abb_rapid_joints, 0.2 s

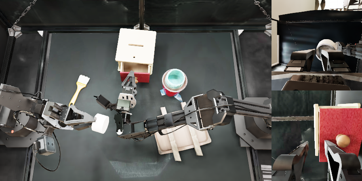R joints 6 54 -21 -83 100 35, 158 33 107, 99 -10 -5, -5 2 -100, 30. L joints -6 -31 66 15 -53 81, -65 125 329, -28 -91 31, -7 -30 -95, 7. Camera -202 0 959, 33 2 -94, 1 -100 -2
T_ROB_R: MoveAbsJ [6.3,53.7,-20.9,-82.8,100.3,34.6], vmax, fine, tool0;
T_ROB_R: g_MoveTo 30.2;
T_ROB_L: MoveAbsJ [-6.1,-30.7,66.3,14.9,-52.7,80.7], vmax, fine, tool0;
T_ROB_L: g_MoveTo 7.0;

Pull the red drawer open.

T_ROB_R: MoveAbsJ [2.6,53.3,-18.0,-85.7,98.1,35.6], vmax, fine, tool0;
T_ROB_R: g_MoveTo 30.4;
T_ROB_L: g_MoveTo 0.0;
